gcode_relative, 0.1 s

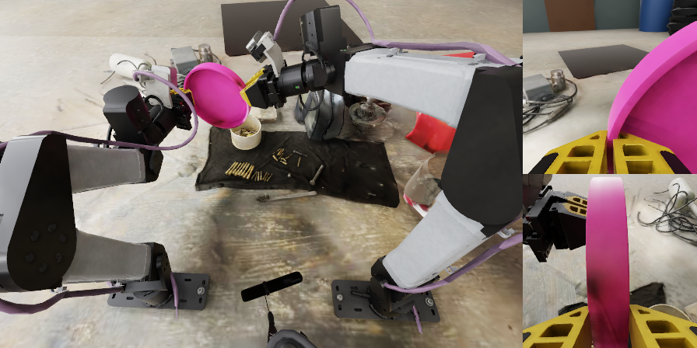R 358 62 249, 22 90 -37, 97 -24 -1, 21. L 388 214 220, 97 -26 -2, -26 -97 1, 2. Camera -107 5 553, 61 4 -79, 5 -100 -1

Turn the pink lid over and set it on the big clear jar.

T1 G91 G1 X0.0 Y0.0 Z0.0 A0.1 B-0.1 C-0.1 S0.0
T2 G91 G1 X0.0 Y0.0 Z0.0 A0.0 B0.0 C0.0 S30.5
